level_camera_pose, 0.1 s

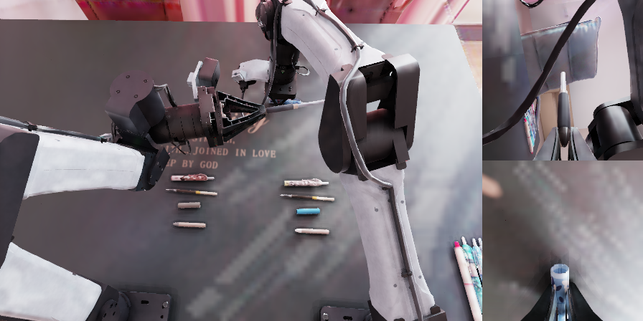R 71 544 411, 0 100 1, 12 -1 99, 9. L 12 380 263, 99 1 16, 3 -99 -12, 9. Camera 557, -3 91 42, 100 3 0
R518636353500600501512499599009 L503595316599501516503401488009

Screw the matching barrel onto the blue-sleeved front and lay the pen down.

R518633352500600499512501599000 L503595316599501516503401488000
